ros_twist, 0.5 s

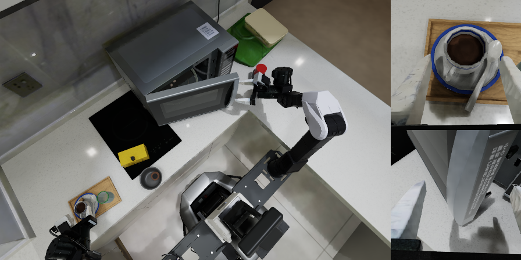R 374 -379 199, 79 53 -31, 56 -83 1, 89. L 432 468 73, 81 -9 -57, -10 -99 0, 69. Camera 164 69 926, 26 -23 -94, -66 -75 0

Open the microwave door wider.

right_twist: {linear: {x: 0.020, y: 0.063, z: -0.005}, angular: {x: -0.01, y: -0.01, z: -0.02}}
right_gripper: {position: 0.090}
left_twist: {linear: {x: -0.116, y: 0.006, z: 0.078}, angular: {x: -0.02, y: -0.19, z: 0.01}}
left_gripper: {position: 0.070}
